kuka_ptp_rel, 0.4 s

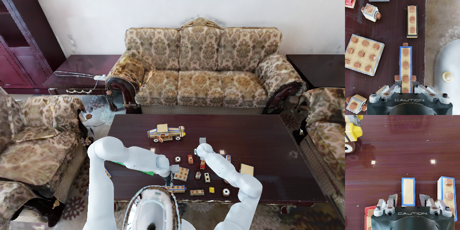R joints 3 58 -49 63 104 -34 37, 705 -220 44, 51 -1 -86, -3 -100 0, 50. L joints -51 -80 113 -97 -89 28 13, 413 -10 82, 0 -19 -98, -100 -4 1, 19. Camera -81 -59 1262, 70 4 -71, 3 -100 -3

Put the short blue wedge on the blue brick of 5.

R: PTP_REL {A1 2.16, A2 1.40, A3 -6.12, A4 -3.43, A5 2.29, A6 3.84, A7 -3.10}
R: GRIP(49.4)
L: GRIP(19.6)
